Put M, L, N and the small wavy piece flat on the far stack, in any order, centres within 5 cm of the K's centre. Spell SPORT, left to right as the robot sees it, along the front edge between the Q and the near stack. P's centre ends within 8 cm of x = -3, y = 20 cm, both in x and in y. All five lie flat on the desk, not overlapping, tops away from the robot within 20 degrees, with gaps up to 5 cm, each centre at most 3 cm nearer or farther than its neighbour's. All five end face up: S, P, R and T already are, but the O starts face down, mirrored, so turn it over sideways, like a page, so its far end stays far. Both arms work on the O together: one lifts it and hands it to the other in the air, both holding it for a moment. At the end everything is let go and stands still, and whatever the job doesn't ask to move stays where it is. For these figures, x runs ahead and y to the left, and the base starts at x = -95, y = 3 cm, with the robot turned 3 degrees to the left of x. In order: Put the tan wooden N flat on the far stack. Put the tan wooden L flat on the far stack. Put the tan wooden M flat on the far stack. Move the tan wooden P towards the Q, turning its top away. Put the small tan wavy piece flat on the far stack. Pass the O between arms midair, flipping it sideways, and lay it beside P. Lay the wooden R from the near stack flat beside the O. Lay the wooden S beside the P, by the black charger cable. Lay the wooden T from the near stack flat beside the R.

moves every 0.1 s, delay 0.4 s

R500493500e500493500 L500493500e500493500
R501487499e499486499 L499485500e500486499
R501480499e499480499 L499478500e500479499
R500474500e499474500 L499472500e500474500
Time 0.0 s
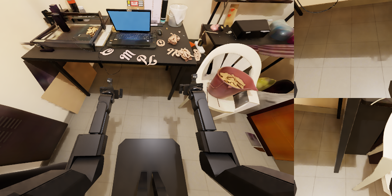C560 R573628348512551585599485495099e575608230 L435635346492555583599516499099e427608229

R500470500e499470500 L499468500e500469499
R500466499e499466499 L499465500e500466499
R500463499e499462499 L499461500e500462499
R501458500e499458499 L499457501e501458499
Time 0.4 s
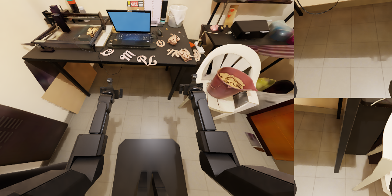C560 R579625348511551585599485497099e584605230 L441632343490555583599516501099e436605226

R501458501e499454499 L499455501e501454499
R501459501e499450499 L498456501e501450499
R501459500e498446498 L497455501e501446499
R499458501e497443498 L498456501e502442499
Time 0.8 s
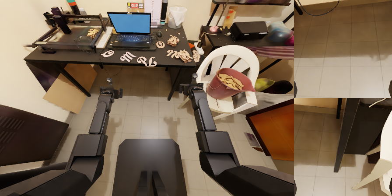C560 R582625350511552584599485496099e586606232 L444632345490556582599516501099e438606229

R500457501e496439498 L498455502e503439499
R500457502e495435498 L499455502e505435499
R500464502e493439498 L498461502e506438499
R500470503e492442497 L498468502e507442499
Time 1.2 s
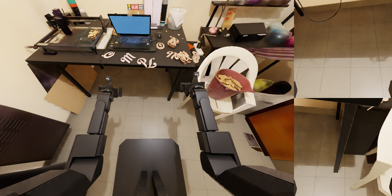C560 R575622351511553584599485496099e581607234 L436629346490556582599516502099e431607229

R500469502e491438497 L498468501e507438498
R500472501e491441497 L498472500e507441498
R500468501e491438497 L498468501e507437498
R500471501e491440497 L498471500e507440498
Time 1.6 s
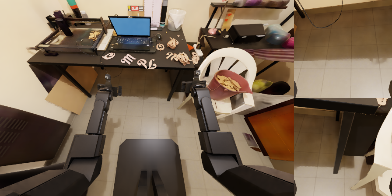C560 R577617350511552584599485496099e583604233 L439624346490556582599516501099e432604229

R500467502e491436497 L498466501e507436498
R500470501e491439497 L498469501e507439498
R500473502e491442497 L498472501e507442498
R500469502e491438497 L498468501e508438498
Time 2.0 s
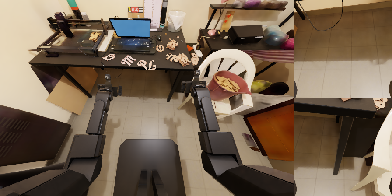C560 R577622354510552585599485497099e585609237 L439629347489556582599516503099e433609231

R500472501e491441497 L498471500e508441498
R500468501e491437497 L498467501e508437498
R500471501e491440497 L498470501e508440498
R500467502e491436497 L498466501e508436498
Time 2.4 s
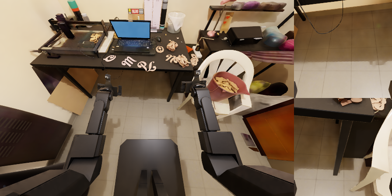C559 R576619351511552585599485496099e582606234 L438626347490555583599516501099e431606230

R500470501e491439497 L498469501e508439498
R500473502e491442497 L498472501e508442498
R500469502e491438497 L498468501e508438498
R500472501e491441497 L498471500e508441498
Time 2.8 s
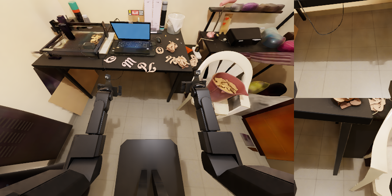C560 R579619350512552584599485495099e584605233 L441625347491556582599516500099e433606231

R500468501e491437497 L497467501e508437498
R500471501e491440497 L498471500e508440498
R500467501e491437497 L497466501e508436498
R500470501e491439497 L498469501e508439498
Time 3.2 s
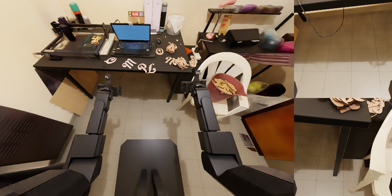C559 R577619358512552585599485495099e582606241 L439625355491556583599516500099e431606239

R500473502e491442497 L497472501e508442498
R500469502e491438497 L497468501e507438498
R500473501e491441497 L497471500e508441498
R500468501e491437497 L498467501e508437498
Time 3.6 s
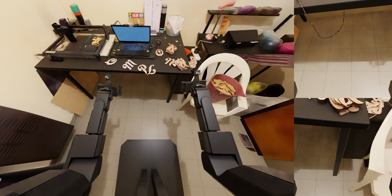C560 R579619351512553584599485495099e584605234 L440625348491556582599516500099e432606231

R500471501e491440497 L497470500e508440498
R500473502e491442497 L498472501e508442498
R500477501e491445497 L497475501e508445498
R501479501e491448497 L497478500e508448498
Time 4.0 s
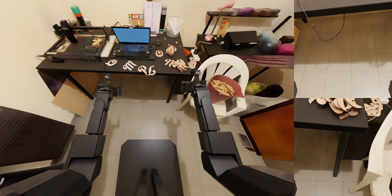C560 R578619349513552584599485494099e582606232 L440626347492556583599516499099e431606231

R500483500e491451497 L497481500e507451498
R500484500e492454497 L498484499e508454498
R500484499e492457497 L498484499e507457498
R500484499e492460497 L500484499e507459498
